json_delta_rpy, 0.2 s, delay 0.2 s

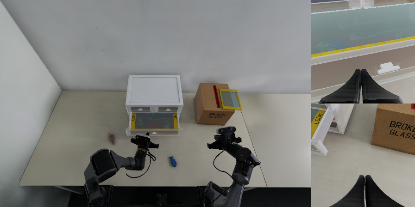R 241 -313 260, 68 15 -71, 21 -98 -1, 0. L 317 47 112, 90 -20 -39, -22 -98 0, 0. Camera -100 12 1055, 57 -1 -82, 1 -100 2

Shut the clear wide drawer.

{"left": {"position": {"x": 33.2, "y": 1.2, "z": -0.3}, "rotation": {"roll": 0.1, "pitch": -0.2, "yaw": 0.2}}}
